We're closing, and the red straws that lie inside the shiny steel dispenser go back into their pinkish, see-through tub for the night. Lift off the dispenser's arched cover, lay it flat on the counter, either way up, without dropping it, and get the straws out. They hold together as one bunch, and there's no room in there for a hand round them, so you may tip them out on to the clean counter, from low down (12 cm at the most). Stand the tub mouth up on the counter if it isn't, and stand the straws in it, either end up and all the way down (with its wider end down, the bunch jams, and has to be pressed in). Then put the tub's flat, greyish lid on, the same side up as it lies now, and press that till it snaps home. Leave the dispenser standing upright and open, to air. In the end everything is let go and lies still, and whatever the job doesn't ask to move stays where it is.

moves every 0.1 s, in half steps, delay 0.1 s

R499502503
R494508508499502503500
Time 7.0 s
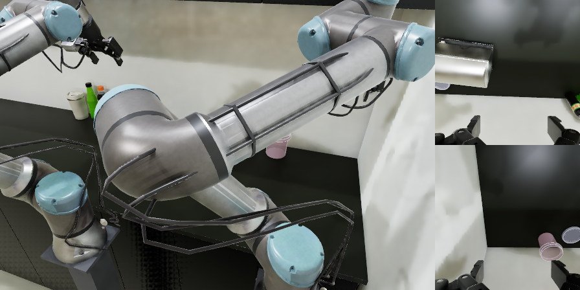C533 R582582433517588545406502533087 L408576493518586548405502531088

R487518517497504505500
R478530530496506508500
R467542542492508509500
R457552554491512511500
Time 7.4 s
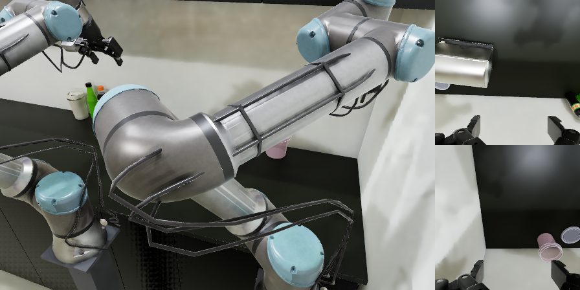C533 R580584435516589543406500535087 L408576493518586548405502531088

R443562565491514511500
R429572573489516512500
R413580581490518509500
R399586585490520509500
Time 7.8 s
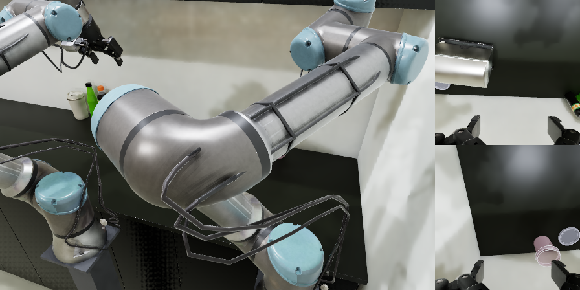C533 R574591442514591539408497540087 L408576493518586548405502531088

R383588588492522507500
R370590586493522504500
R360590581494522502500
R351588573498522501500
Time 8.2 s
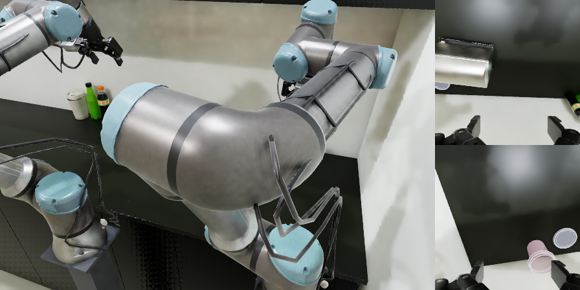C533 R559602453515593534413496549087 L408576493518586548405502531088

R348586564500522500500
R349580553504520499500
R354574543506520498500
R364564534506516498500
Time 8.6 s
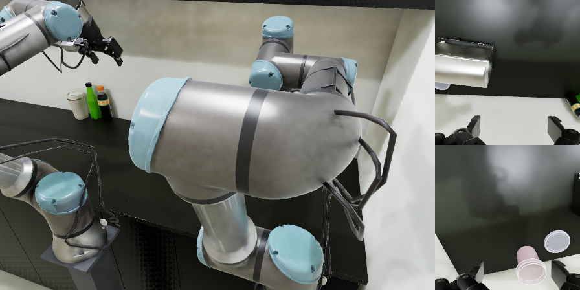C533 R541613461518593533417496556087 L408576493518586548405502531088

R380556524508514498500
R400544516506512498500
R427532509506508498500
R453520505504506499500
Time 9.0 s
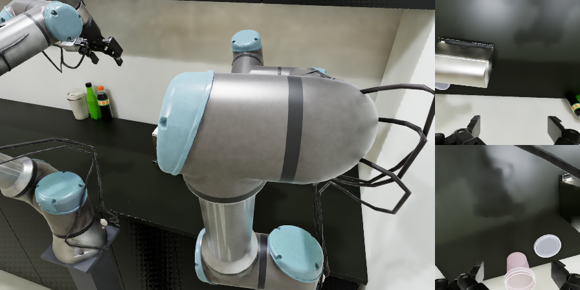C533 R528618464520592534420495560087 L408576493518586548405502531088

R473512502
R486506502
R494504500
R496502501
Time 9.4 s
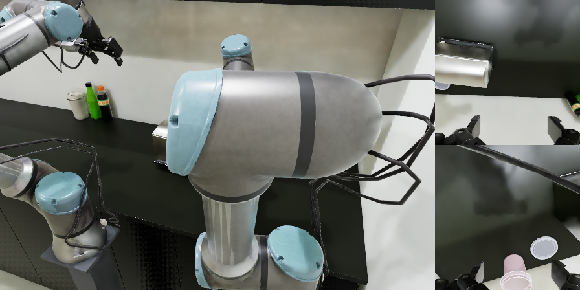C533 R524620464521591534422495562087 L408576493518586548405502531088

hold
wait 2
R497500503499506504500
R492502509499514509500
R486506515498522513500
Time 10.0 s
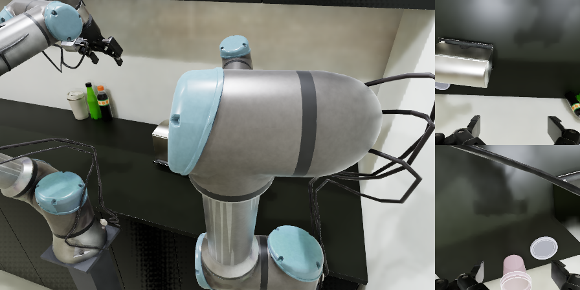C533 R523621464521592534423494563087 L408576493518586548405502531088

R478508522498532520500
R471512528497542524500
R464514533496552527500
R459518536495560529500
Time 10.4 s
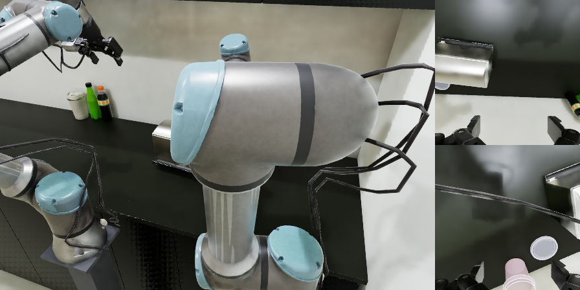C533 R521622467518594530433489574087 L408576493518586548405502531088

R454520540493566532500
R451522543492572532500
R447524544490576533500
R445526543487580532500
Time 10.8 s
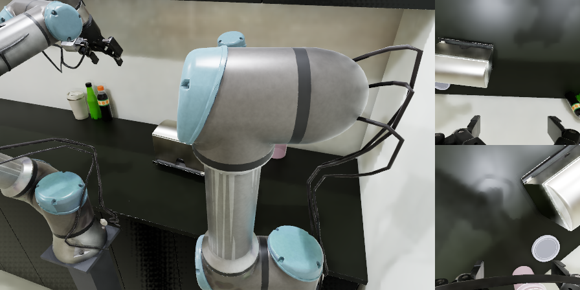C533 R515625472513596523458484589087 L408576493518586548405502531088

R445528543486582530500
R444530541484582528500
R443532539483582525500
R447530536482580523500
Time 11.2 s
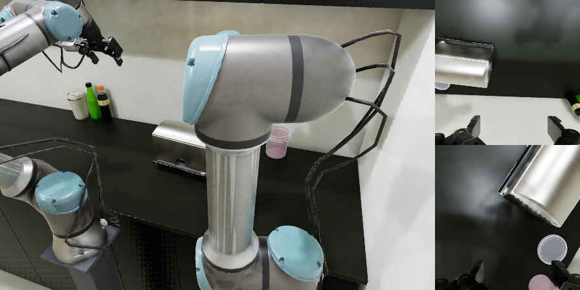C533 R509628477507599514492487599087 L408576493518586548405502531088

R448530534483576518500
R453528530484570516500
R458526526485562513500
R463522522487554511500
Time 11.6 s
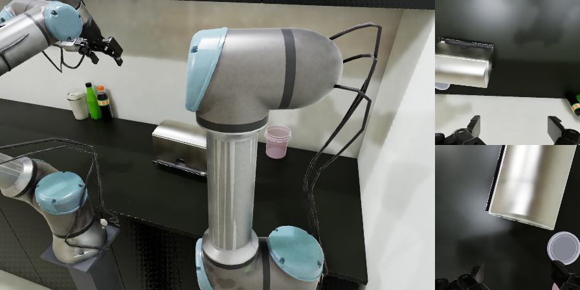C533 R503632481503600505524494597087 L408576493518586548405502531088

R470518516488544508500
R476512512491532505500
R485508507495520504500
R491504505496510501500
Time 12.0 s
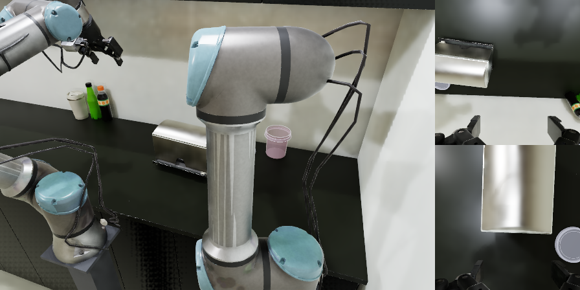C533 R499634483500600501541499591087 L408576493518586548405502531088

R497500503
R498500501
hold
hold
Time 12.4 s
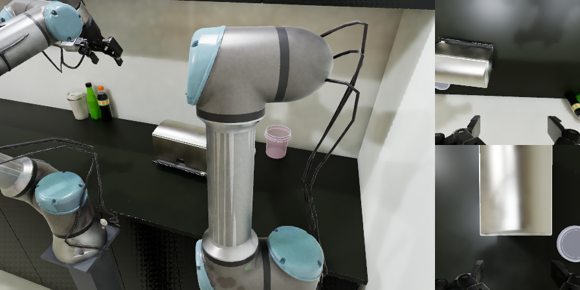C533 R499634483500600500542500591087 L408576493518586548405502531088

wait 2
L510524511497496499500
L531582538492484496500
L556660564486468494500
L573732577481456494500
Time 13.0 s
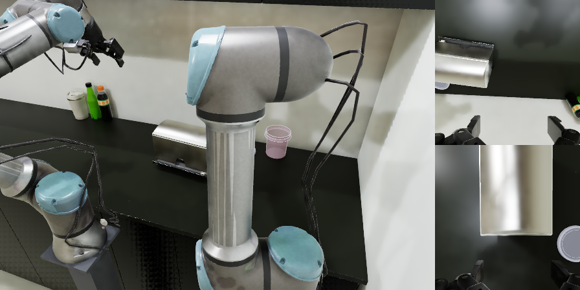C533 R499634483500600499542500591087 L409580494517586548404503528088

L560700563484462495500
L554712550484460495500
L538676532488466495500
L525630519491476499500
